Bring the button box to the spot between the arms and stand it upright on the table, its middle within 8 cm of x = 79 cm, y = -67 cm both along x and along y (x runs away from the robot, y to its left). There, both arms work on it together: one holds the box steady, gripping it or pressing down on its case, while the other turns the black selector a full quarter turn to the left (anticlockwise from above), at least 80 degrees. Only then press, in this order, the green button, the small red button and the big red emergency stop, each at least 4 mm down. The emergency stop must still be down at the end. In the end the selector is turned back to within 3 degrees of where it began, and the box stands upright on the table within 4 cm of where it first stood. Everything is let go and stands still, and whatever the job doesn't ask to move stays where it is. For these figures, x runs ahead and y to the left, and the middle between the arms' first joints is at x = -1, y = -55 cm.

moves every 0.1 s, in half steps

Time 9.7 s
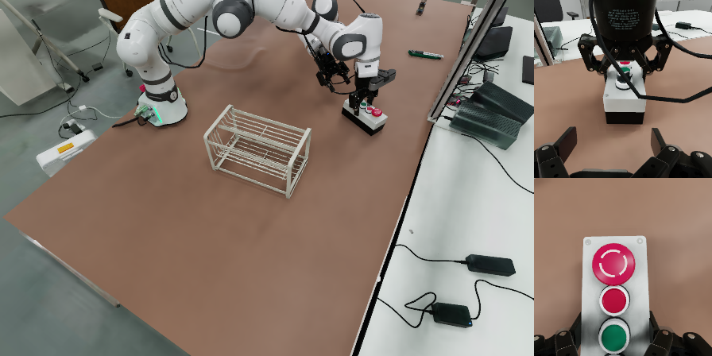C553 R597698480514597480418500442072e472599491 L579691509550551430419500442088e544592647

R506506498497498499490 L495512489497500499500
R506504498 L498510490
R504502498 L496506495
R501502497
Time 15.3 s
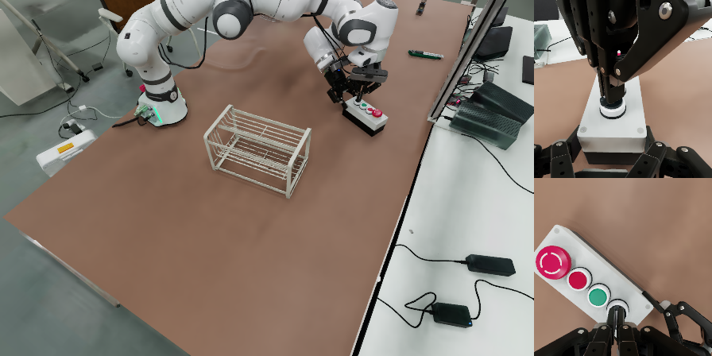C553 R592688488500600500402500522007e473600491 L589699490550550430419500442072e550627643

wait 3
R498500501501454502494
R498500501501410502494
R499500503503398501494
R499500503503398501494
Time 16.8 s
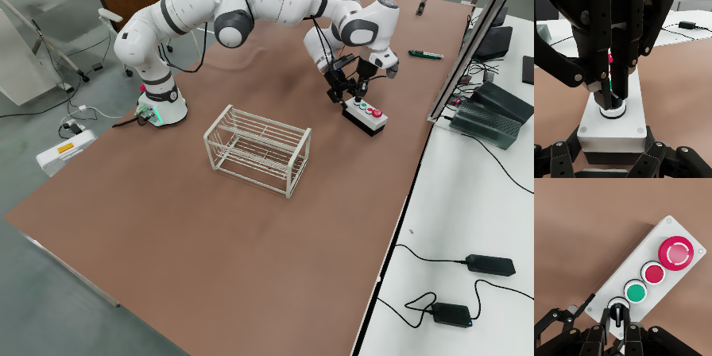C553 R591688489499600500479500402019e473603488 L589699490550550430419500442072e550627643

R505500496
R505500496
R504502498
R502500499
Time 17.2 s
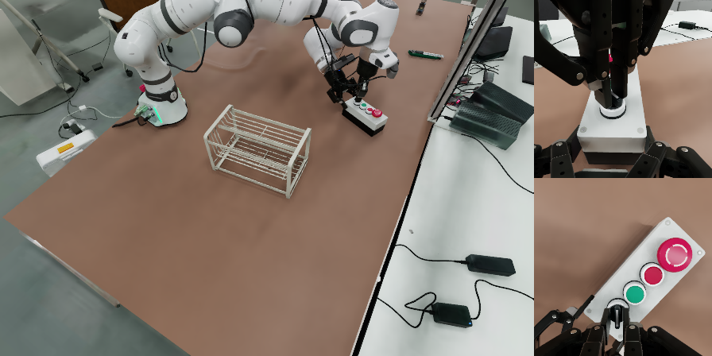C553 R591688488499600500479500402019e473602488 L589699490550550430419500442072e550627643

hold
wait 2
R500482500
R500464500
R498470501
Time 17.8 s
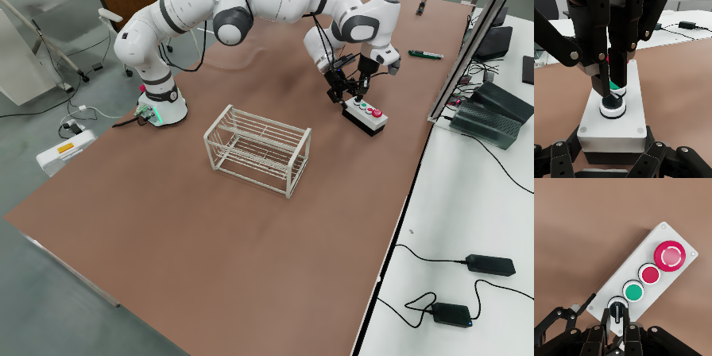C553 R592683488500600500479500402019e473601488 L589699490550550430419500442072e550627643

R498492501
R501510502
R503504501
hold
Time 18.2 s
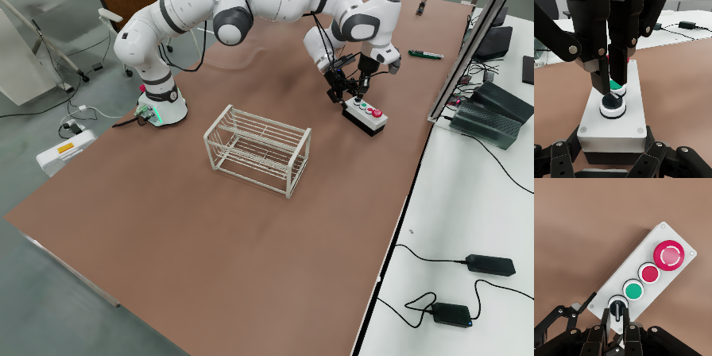C553 R592683488500600500479500402019e473601488 L589699490550550430419500442072e550627643

hold
hold
hold
hold
R512502482499502492481
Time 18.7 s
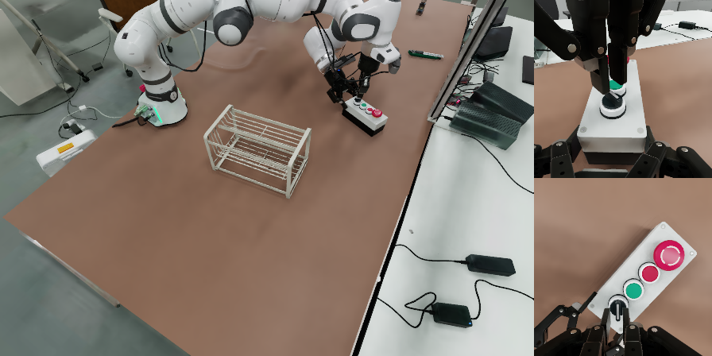C553 R592683488501600500479500402017e472601487 L589699490550550430419500442072e550627643

R521502467498502486481
R512504468498500490484
R506510480498500494495
R512514488497500493500
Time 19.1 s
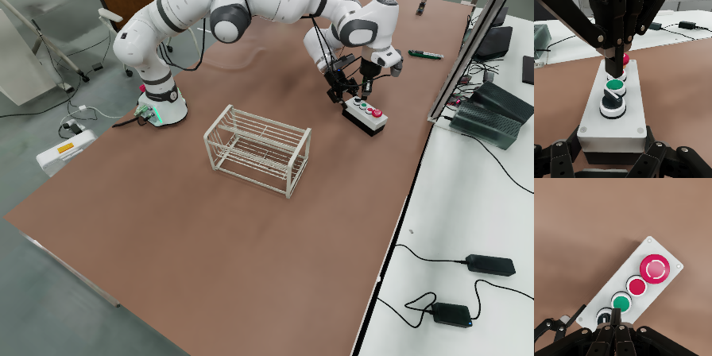C553 R595684483508600499478500402000e471598485 L589699490550550430419500442072e550627643

R510516487497500493500
R500516491
R499510498
R500512500
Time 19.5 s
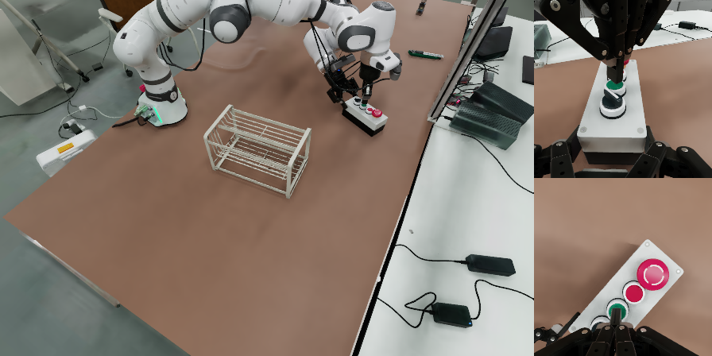C553 R596688482509600498478500402000e471598485 L589699490550550430419500442072e550627643

R502516499
R501512497
R501506497
R501506497
R501508497
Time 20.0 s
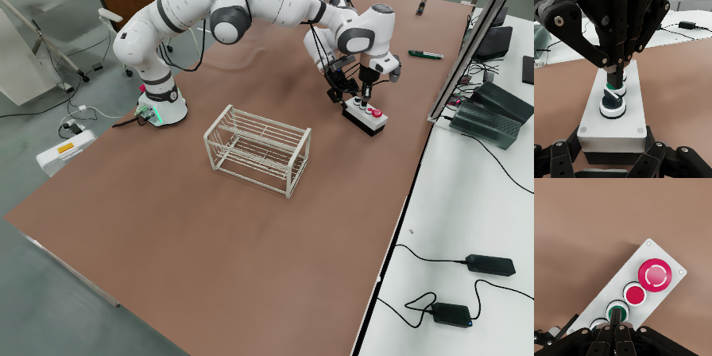C553 R596689482510600498479500402000e472598485 L589699490550550430419500442072e550627643

R501510497
R501510497
R501510497
R501508497
R501508497
R501508497
R501508497
R501508497
R501508497
R501508497
R501508497
R501508497
R501508497
R501508497
R501508497
R501508497
R503488497
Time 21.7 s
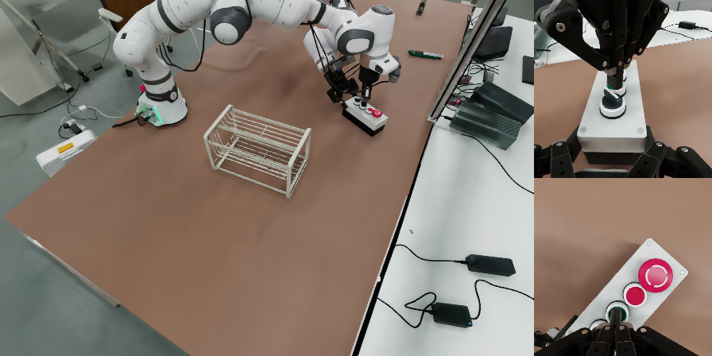C553 R596690482510600498479500402000e472598484 L589699490550550430419500442072e550627643

R504470494
R512472482499500492500
R515486474498500490500
R513502470498500490500
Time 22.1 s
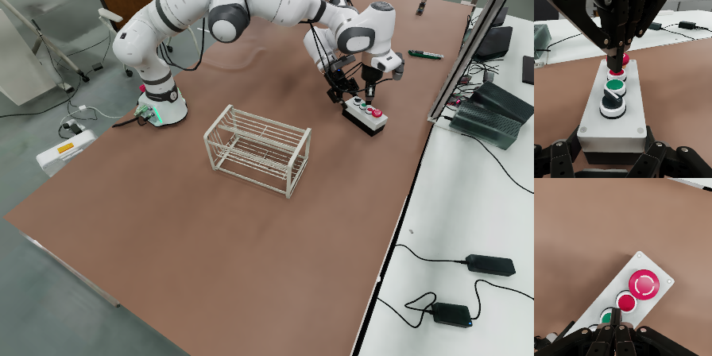C553 R599686478515599497478500402000e471597483 L589699490550550430419500442072e550627643

R508502483
R507502495498500496500
R503508497
R504514494
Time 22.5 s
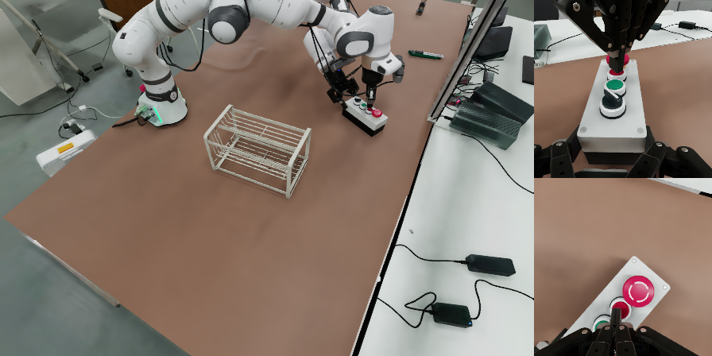C553 R600688476517598496478500402000e471597483 L589699490550550430419500442072e550627643

R504512494499500498500
R505504496
R501504497
R499506498
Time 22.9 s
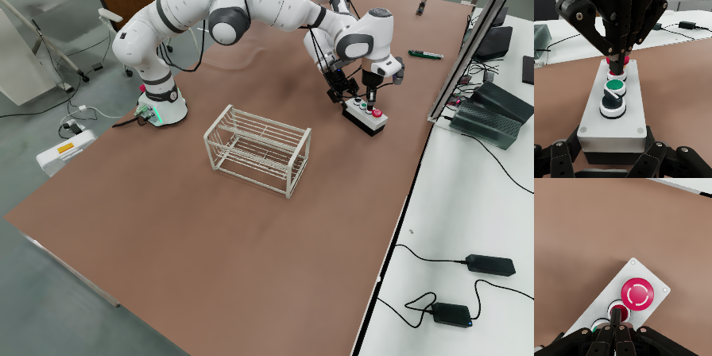C553 R601689475518598496478500402000e471598482 L589699490550550430419500442072e550627643

R499508498
R499508498
R499506498
R499506498
R499506498
R499506498
R499506498
R499506498
R499506498
R499506498
R499506498
R499506498
R499506498
R499506498
R499506498
R499506498
R499506498
R499486498
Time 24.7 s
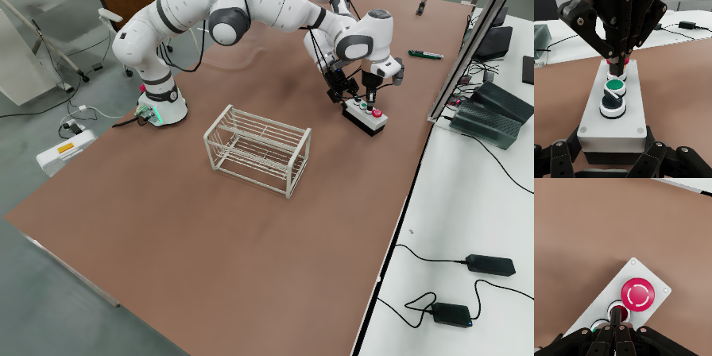C553 R601690475518598496478500402000e471598482 L589699490550550430419500442072e550627643

R499468498
R508460488498500496500
R513466479499500494500
R520486472499500492500
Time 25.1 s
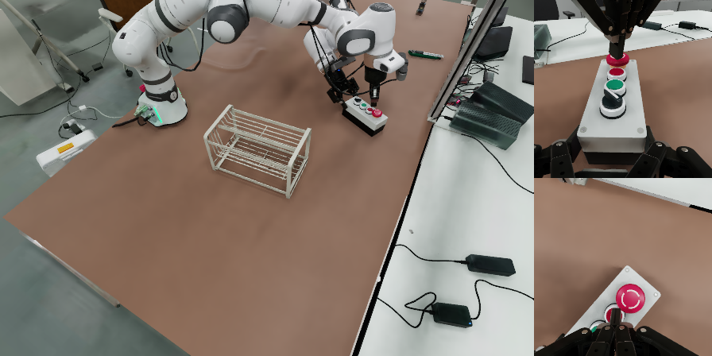C553 R602684473520598495478500402000e471596482 L589699490550550430419500442072e550627643

R521496473499500492500
R520496480499500492500
R512494488
R508500492
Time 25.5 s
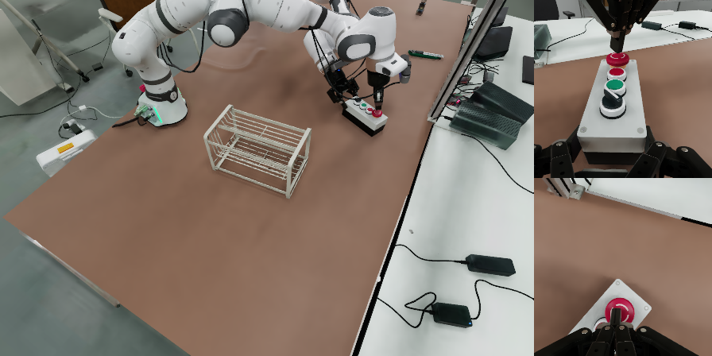C553 R606684468525597494478500402000e471599480 L589699490550550430419500442072e550627643

R505508496
R505512496499500498500
R503508497
R501504497
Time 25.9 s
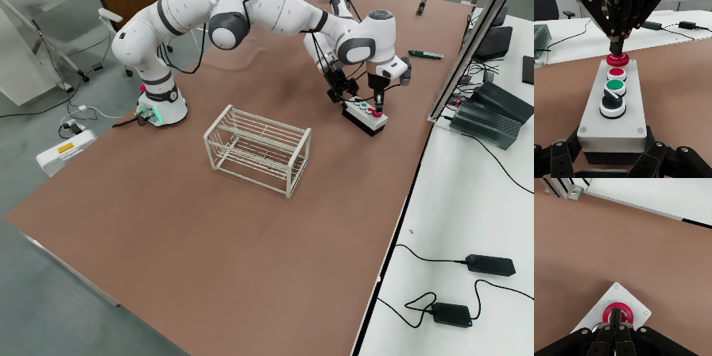C553 R607686468526596494478500402000e472601480 L589699490550550430419500442072e550627643

R499506498
R499508498
R499510498
R499510498
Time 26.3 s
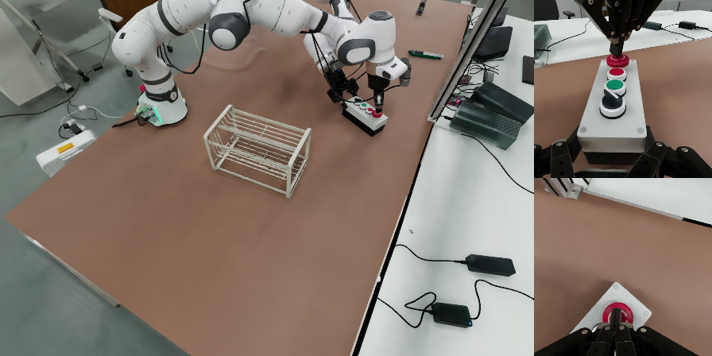C553 R607687468526596494478500402000e472601480 L589699490550550430419500442072e550627643

R499508498
R499506498
R499506498
R499506498
R499506498
R499506498
R499506498
R499506498
R499506498
R499506498
R499506498
R499506498
R499506498
R499506498
R499506498
R497484503
R494462507501500502500
R474466531503500512514
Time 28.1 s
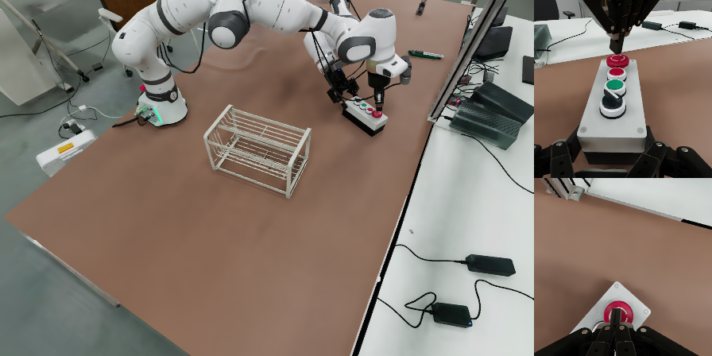C553 R607685468526596494479500402000e471600480 L589699490550550430419500442072e550627643

R458482553505500522510
R458500560504500520508
R465498555504500518507
R459496551504502520509
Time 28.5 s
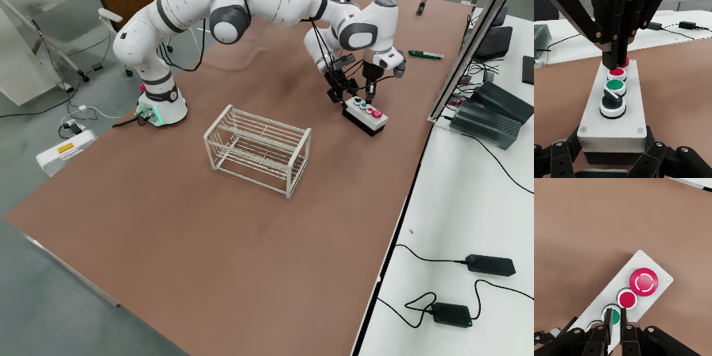C553 R597684480510599497479499402016e472598484 L589699490550550430419500442072e550627643

R461494550506502519506
R474498540504500514500
R481504526503500512500
R489512516502500506500
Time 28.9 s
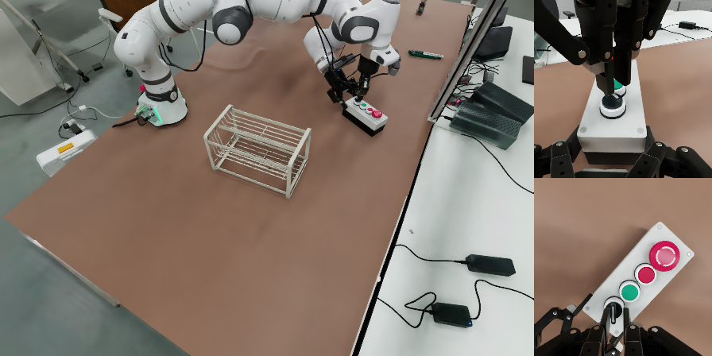C553 R592684487500600499479499402019e472600487 L589699490550550430419500442072e550627643

R498518510
R499512503
R498502501
R501498502
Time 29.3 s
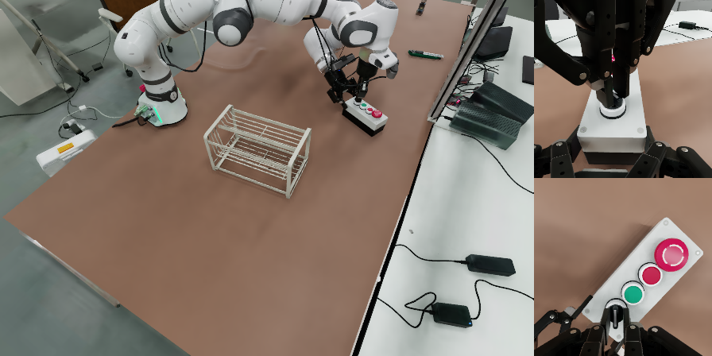C553 R591688488500600500479500402019e473601487 L589699490550550430419500442072e550627643

R499498503501500502481
R501498502501500502481
R500496500500500500484
R499496498500500500493
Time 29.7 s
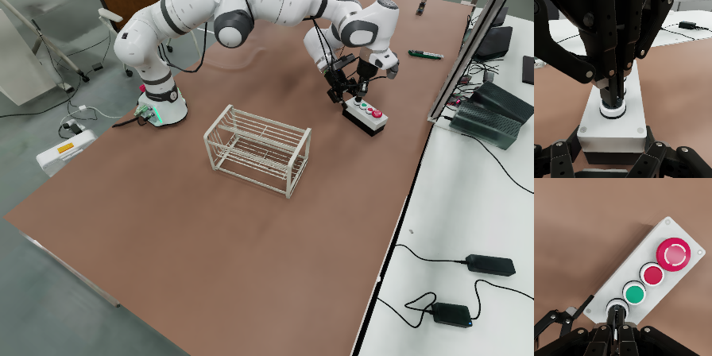C553 R591688488499600500479500402007e473603487 L589699490550550430419500442072e550627643

R499496498500500500493
R499496498500500500494
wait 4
R499498498500546500494
R499498498500592500494
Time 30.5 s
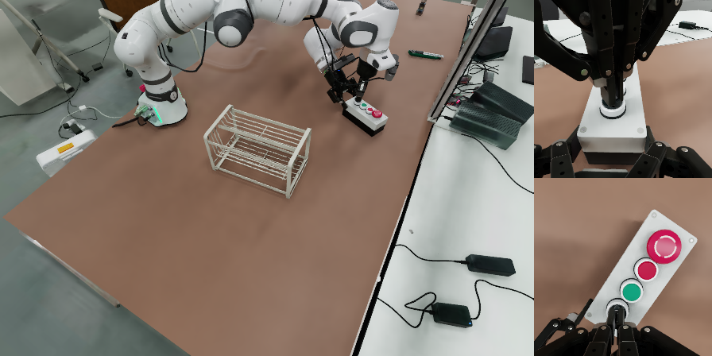C553 R591688488500600501455501411007e473602488 L589699490550550430419500442072e550627643

R499498498498604501493
R498498496498604501493
R498498496498604501493
R498498496498604501493
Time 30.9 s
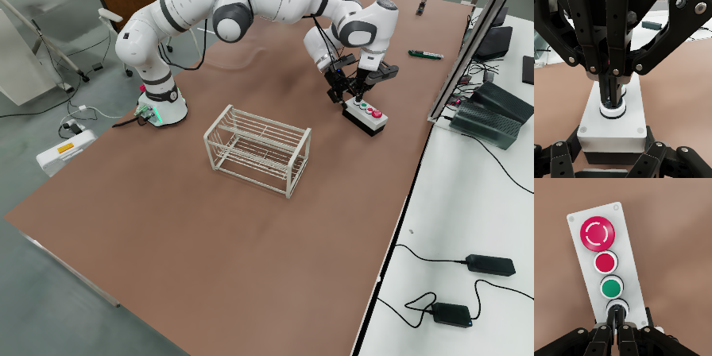C553 R592688489500600501404500470007e473600489 L589699490550550430419500442072e550627643

R498498496498604501493
R497498497498604501493
R497498497498558501514
R497498497498512501512
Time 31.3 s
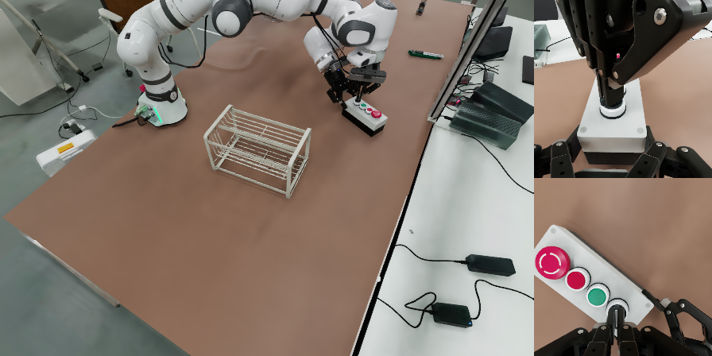C553 R591688488500600500403500525012e472599491 L588699490550550429418500442072e550627643

R499498498498500501512 L503502501
R500502504
R501506508
R502506506
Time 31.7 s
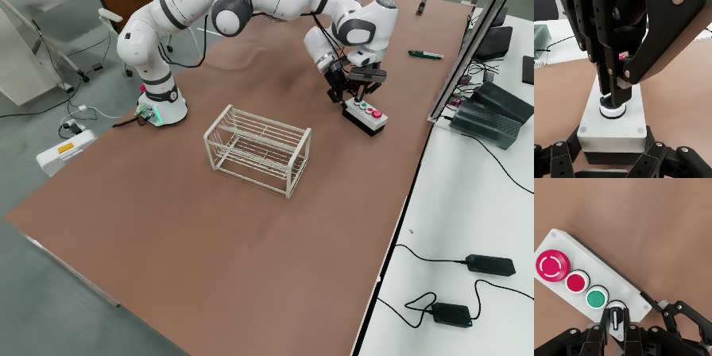C553 R591687488500600500403500525020e472599491 L589699490550550430419500442072e550627643

R502504504
hold
hold
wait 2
R500482500
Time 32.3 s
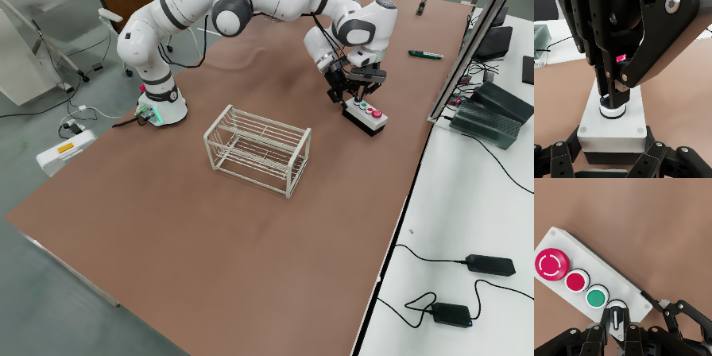C553 R591687488500600500403500525020e472599491 L589699490550550430419500442072e550627643

R500464500
R498468501
R498490501
R500508500
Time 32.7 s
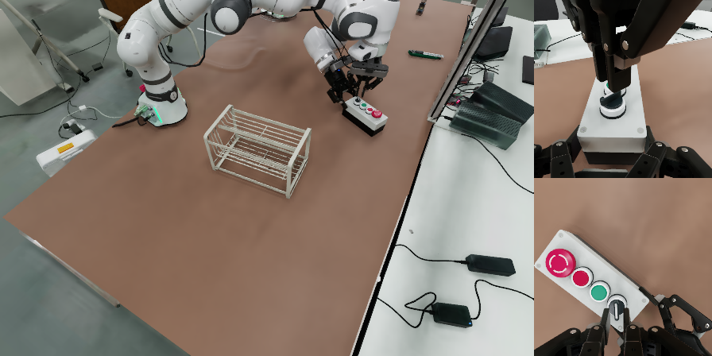C553 R591683488500600500403500525020e472597491 L589699490550550430419500442072e550627643

R502504499
hold
hold
hold
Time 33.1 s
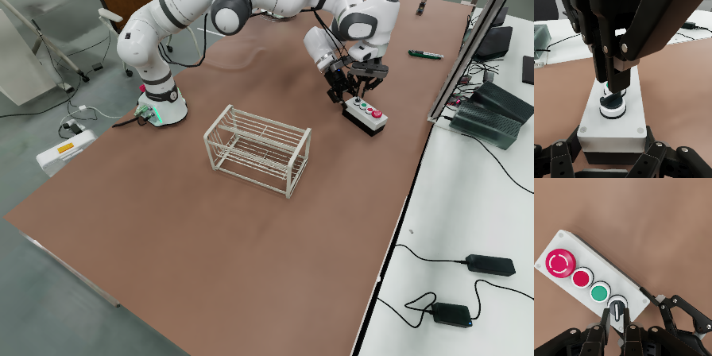C553 R591683488500600500403500525020e472598491 L589699490550550430419500442072e550627643

hold
hold
R503504497496486500540 L501500502500500500517
R507506491493472499540 L500500504500500500517
R509506490490466498540 L488496518500500500517
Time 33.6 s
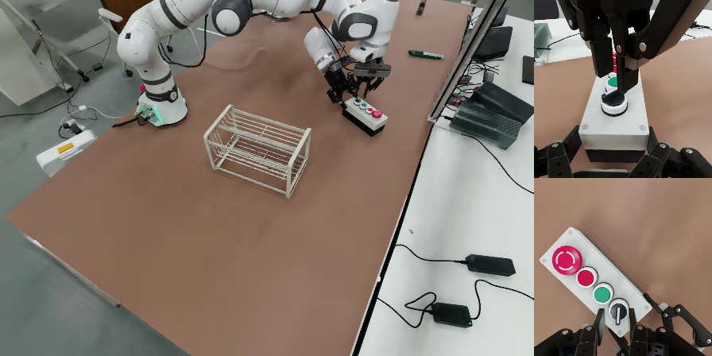C553 R592684487500600497401501515032e472598492 L589699491550551430419500442077e550627643

R510504487490466498540 L477484527499500498511
R508504488490468498540 L467460539
R509506490490468498537 L466460547
R509508490490466498527 L477464558501498502500
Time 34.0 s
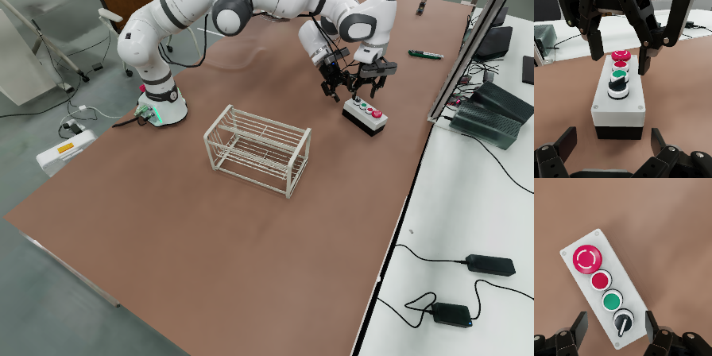C553 R594685484504599490401503489071e472599492 L584697499550551430419500442088e547608643

R507506491490466498517 L485456557503498503500
R506504489490468498507 L500448555
R504506489490468498500 L508446553503500503500
R507510491490468498500 L513448551504500505500
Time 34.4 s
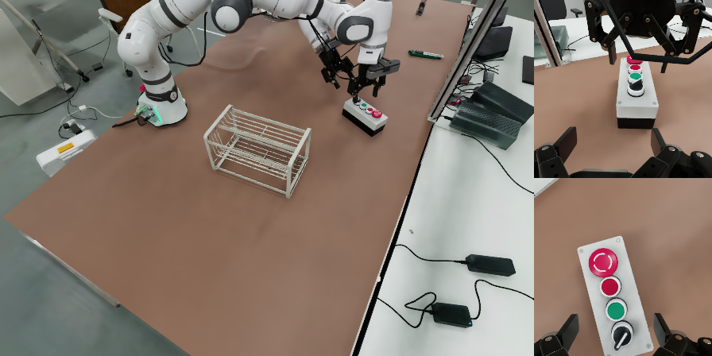C553 R596686482508598484406502465089e472597493 L584689511551553432420501440088e546590648

R507512491490466498500 L515446550505498507500
R507524491490468498500 L514446548504498505500
R505534491490470498500 L513448549506500504500
R502554495496484500500 L512448547506500504500
